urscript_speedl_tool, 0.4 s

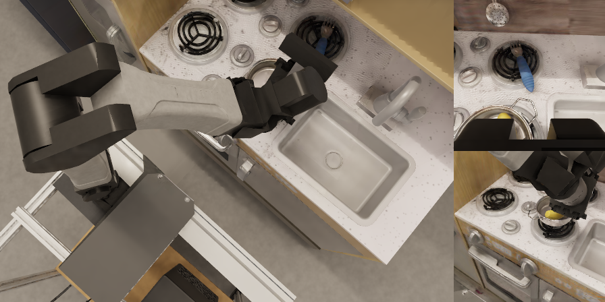R 120 746 253, 46 68 57, 78 0 -63, 6. Camera 884, 0 98 19, 100 0 0

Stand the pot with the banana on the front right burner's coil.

speedl(in_tool([-0.026, -0.004, 0.022, 0.00, 0.00, 0.00]), a=5)
rq_move(255)
